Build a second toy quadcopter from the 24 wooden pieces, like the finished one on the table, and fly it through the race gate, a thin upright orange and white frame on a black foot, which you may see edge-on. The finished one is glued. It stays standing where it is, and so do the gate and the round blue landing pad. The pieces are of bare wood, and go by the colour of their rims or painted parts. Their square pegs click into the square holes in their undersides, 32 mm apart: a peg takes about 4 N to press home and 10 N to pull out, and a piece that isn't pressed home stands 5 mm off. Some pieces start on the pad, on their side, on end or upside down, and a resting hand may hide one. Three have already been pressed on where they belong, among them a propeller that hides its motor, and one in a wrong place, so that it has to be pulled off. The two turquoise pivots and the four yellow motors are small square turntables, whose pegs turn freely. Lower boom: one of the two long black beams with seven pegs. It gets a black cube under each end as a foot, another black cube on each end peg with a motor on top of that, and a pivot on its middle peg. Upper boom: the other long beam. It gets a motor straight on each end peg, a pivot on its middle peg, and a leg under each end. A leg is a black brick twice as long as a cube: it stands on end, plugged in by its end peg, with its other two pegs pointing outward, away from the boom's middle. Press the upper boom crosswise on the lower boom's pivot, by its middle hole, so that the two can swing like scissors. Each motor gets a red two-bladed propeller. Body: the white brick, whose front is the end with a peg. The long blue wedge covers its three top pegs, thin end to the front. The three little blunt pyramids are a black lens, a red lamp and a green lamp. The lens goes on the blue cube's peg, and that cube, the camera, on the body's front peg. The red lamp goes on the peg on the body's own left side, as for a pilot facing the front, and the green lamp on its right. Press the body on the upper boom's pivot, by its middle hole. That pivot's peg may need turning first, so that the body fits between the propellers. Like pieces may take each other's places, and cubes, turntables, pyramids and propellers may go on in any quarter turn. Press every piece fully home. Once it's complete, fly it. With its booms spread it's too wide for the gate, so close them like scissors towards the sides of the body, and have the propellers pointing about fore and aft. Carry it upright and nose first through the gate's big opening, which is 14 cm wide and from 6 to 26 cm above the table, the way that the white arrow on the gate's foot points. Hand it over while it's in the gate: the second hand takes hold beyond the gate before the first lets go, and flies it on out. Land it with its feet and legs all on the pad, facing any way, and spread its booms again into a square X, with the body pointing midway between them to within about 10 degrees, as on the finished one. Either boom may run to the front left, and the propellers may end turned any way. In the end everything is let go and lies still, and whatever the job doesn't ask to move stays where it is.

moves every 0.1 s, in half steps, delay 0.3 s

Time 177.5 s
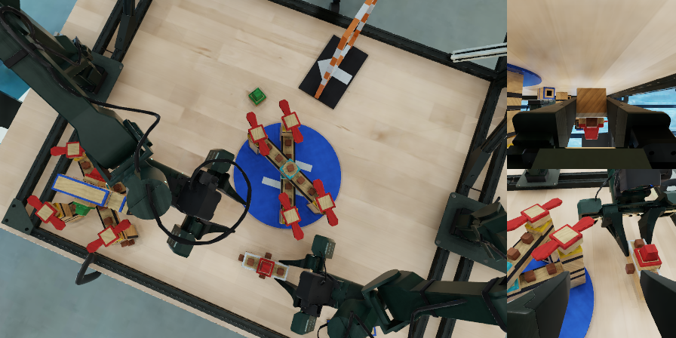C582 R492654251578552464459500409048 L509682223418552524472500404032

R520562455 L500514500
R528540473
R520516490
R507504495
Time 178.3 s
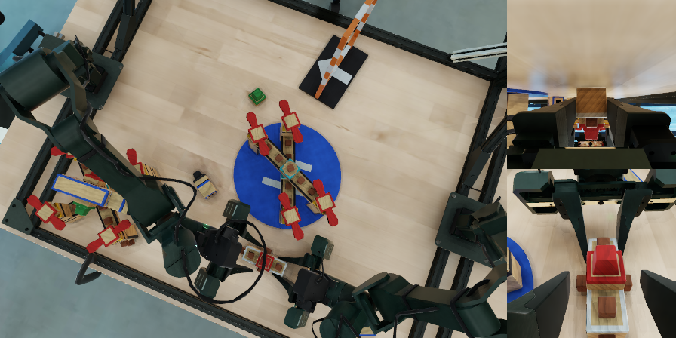C582 R499679231579551467462500408048 L509689225420550532462499407032

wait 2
R516508491
R533518485
R536520483499500498493
R533518485499500498493
R519514492500502500474
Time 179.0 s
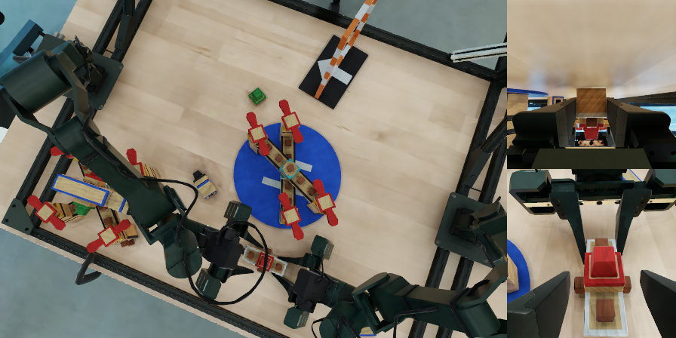C582 R501680229579551467461500408048 L509689224420550532462499407032

R507504497498500501478
R500504500500500500486
R500500500500500500490
R500500500500500500490
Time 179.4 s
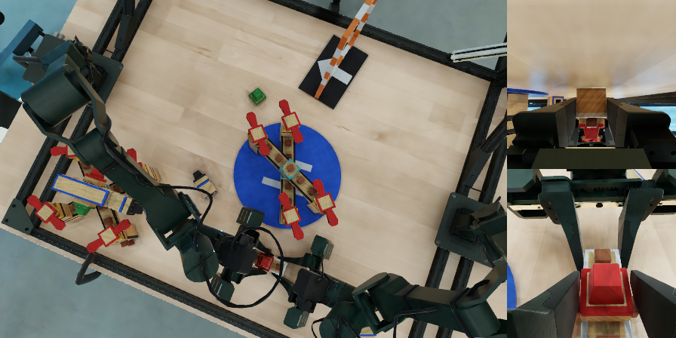C582 R506683227579551466461499408033 L509689224420550532462499407032

R500500500500500500491
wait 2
R502498499 L503504501
R502494499 L505510502500500496490
R504488498497500499490 L506512500
R503484497497500497490 L506512500500498496490
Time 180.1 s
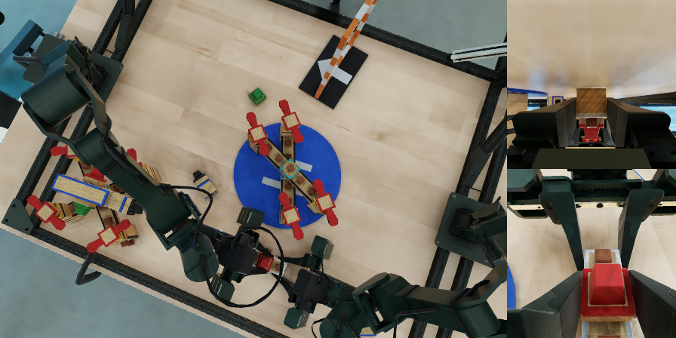C582 R506683227579550466461499408031 L509689224420550532463500407032

R503480497 L507512501
R503476497497500497490 L508510503
R505472496 L507510501
R505472496 L507510501
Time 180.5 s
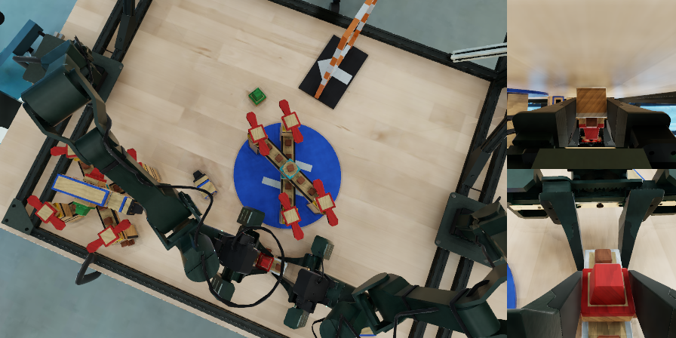C582 R506683227579551466461499408031 L509689224420550532462499407032

R503470497 L504506500
R501472497499500498490 L502504499
R499470498 L501500497500500500490
R499468498497500499490 L499500498
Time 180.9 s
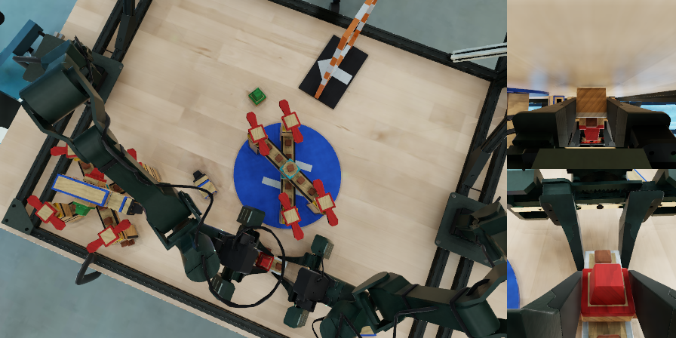C582 R506682228579552466461499408031 L509688225419549533462499408032

R502470499 L502502499502500499490
R504474498499500498490 L504504498
R504476498 L506506498
R503478497 L506508498
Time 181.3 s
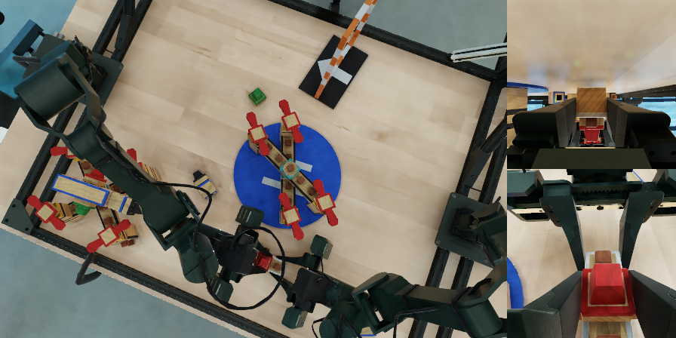C582 R505680228578553466460500408031 L508686225419548533461498408032

R503482497 L506510498
R505482496 L506512498
R505480496 L507512497
R503486497 L506510498
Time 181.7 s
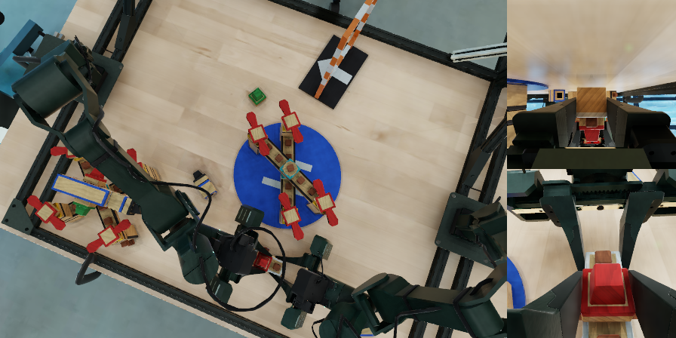C582 R505679228577554466460501408031 L507685225419547534460498408032

R504486498 L507512497
R504490498 L508512499
R502492499 L508512499
R503494501 L508514499
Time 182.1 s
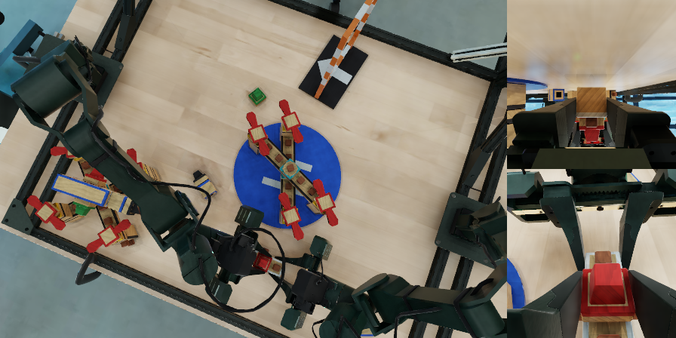C582 R505679228577554466460501408031 L507685225418547534461498408032

L507516501
L508516499
L509514501
L508514499
L507516501
L508514499
L508514499
R501484508 L508514499
R500466515 L508516499
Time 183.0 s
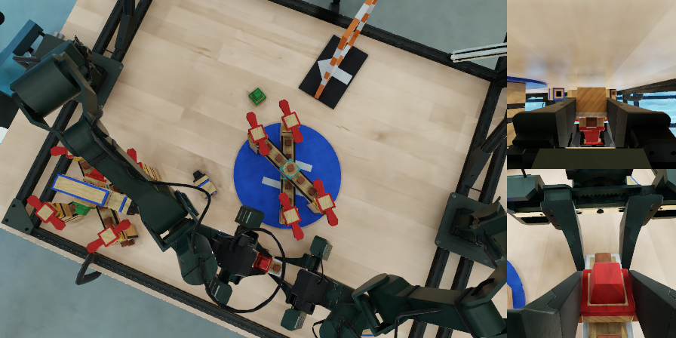C582 R505678227578553466460500409031 L507685225418546534460497408032

R500442541 L508516499
R501420565 L509518496500496496490
R500500500500500500490 L500500500500500500490
R500500500500500500490 L500500500500500500490
R487518490 L498500496
